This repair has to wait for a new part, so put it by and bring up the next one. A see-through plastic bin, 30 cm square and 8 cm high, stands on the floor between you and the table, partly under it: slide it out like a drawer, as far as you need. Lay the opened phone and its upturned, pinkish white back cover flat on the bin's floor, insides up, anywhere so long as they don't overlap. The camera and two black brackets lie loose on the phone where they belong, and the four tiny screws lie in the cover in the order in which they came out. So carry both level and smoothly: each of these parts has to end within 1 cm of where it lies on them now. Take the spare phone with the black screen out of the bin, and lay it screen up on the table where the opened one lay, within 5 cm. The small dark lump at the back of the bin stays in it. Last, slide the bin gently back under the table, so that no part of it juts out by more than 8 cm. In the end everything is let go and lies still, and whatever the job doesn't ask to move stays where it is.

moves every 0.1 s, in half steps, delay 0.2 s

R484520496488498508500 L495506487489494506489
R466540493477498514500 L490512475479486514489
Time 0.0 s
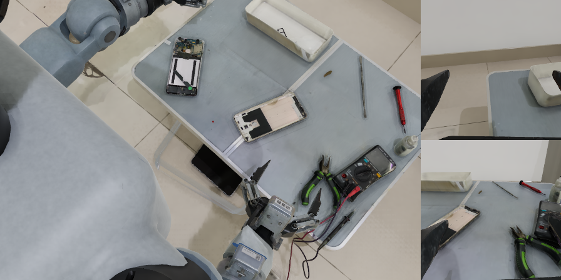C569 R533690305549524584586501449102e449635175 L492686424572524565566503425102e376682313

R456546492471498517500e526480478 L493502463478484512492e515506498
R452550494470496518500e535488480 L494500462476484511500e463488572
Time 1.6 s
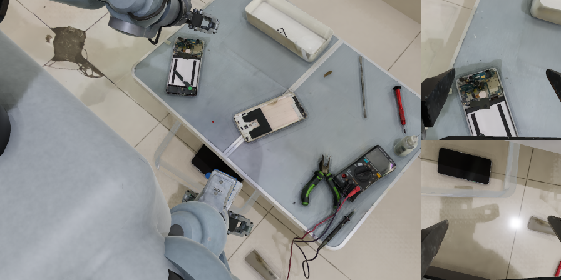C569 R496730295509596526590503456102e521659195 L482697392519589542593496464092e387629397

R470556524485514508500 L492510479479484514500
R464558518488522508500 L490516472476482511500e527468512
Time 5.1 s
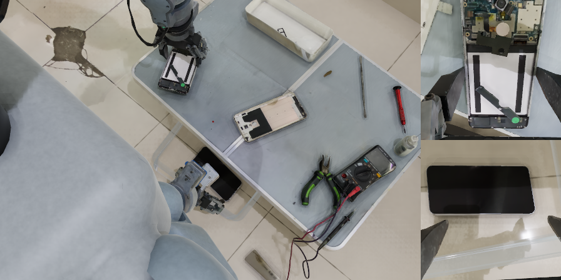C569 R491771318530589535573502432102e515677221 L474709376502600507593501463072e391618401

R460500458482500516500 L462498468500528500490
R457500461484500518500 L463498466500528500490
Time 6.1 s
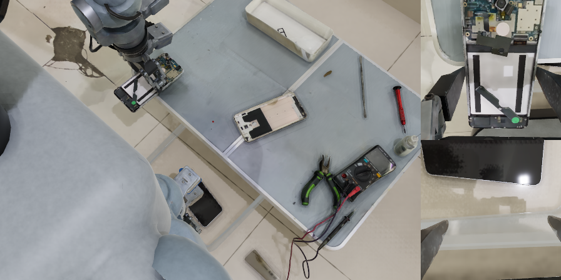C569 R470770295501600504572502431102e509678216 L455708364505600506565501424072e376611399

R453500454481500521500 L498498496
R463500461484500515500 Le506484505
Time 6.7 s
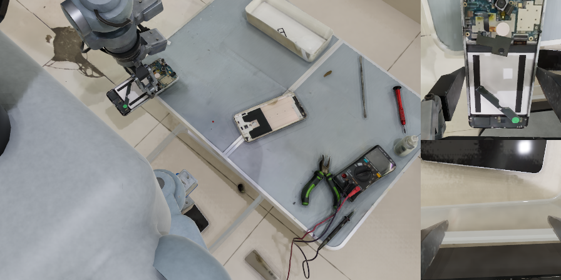C569 R464765290492599494575502434102e510678217 L455708363505600505563501422072e376610399

R511478521508470500489
R511488515508466500492e561482529
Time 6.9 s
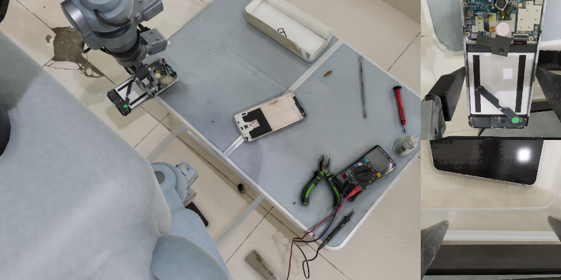C569 R467761293494600497581503442096e515677220 L454708363505600505563501422072e376610399

R510490512508464500500e569478537 Le507484504
R513492512508460497500 Le507482504
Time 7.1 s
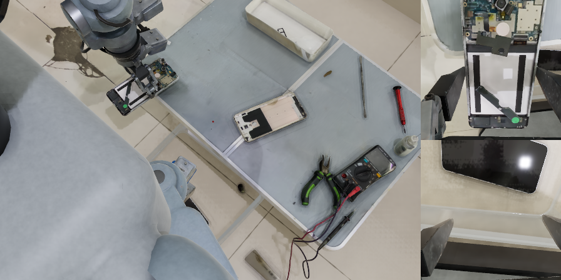C569 R468760294494600499586505449091e520675222 L454708363505600505563501422072e376609399

R510494512508460500500
R508494512508462500500e555474534
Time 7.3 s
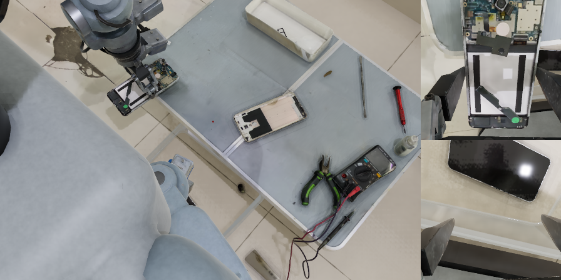C569 R470759295494600501594506465091e526673225 L455708363505600506563501422072e377608399

R513496512507462498500e563468544
R513496515510460498500
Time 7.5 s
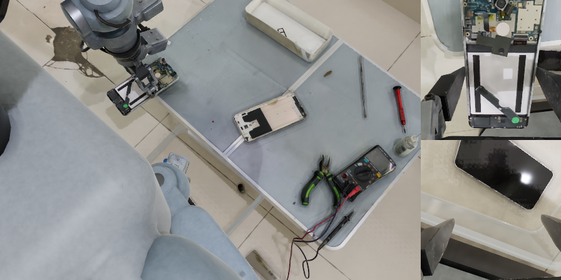C569 R470759296494600503597507478091e532670229 L455708363505600505563501422072e377608399

R515496514510460498500
R510496509507462498500e568452565
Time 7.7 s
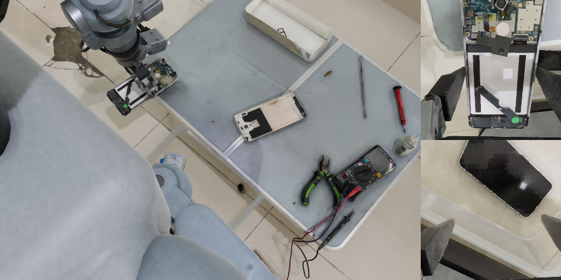C569 R472759297494600505599507489091e536668231 L454708363505600505563501422072e377607399

R515496514507462498500e573444583 Le507486504
R518496513508460497500 Le507484504
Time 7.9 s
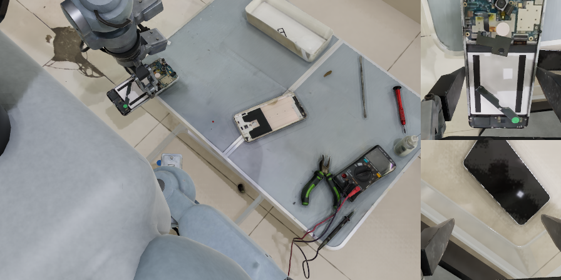C569 R473759298492599507600508506091e544662239 L455708363505600505563501422072e378607400

R516496515508460497500
R512496511507460498500e546440577
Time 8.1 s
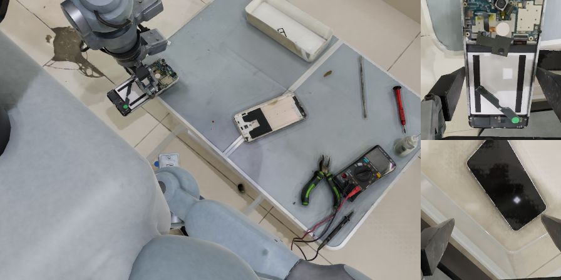C569 R475759299492599509598506516091e548659244 L455708363505600505563501422072e378606400

R515496514510460498500e541438576
R513496507506478497500
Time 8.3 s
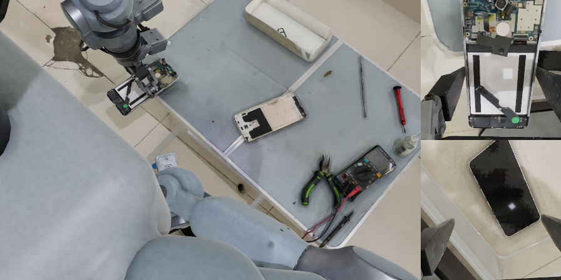C569 R476758301490599511594506534091e554651253 L455708363505600505563501422072e378606400

R512498505504478498500
R505496510506468500500e519452556
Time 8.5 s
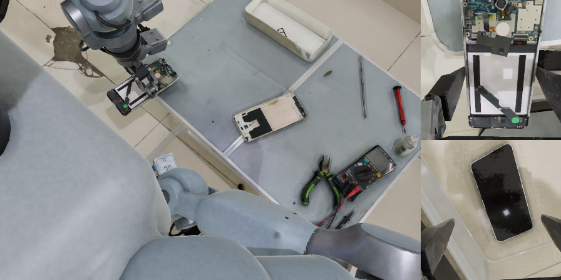C569 R477758301490599512591505541091e556648257 L454708363505600505563501422072e378605400

R510498507504478498500e517452562
R512498508504484498500
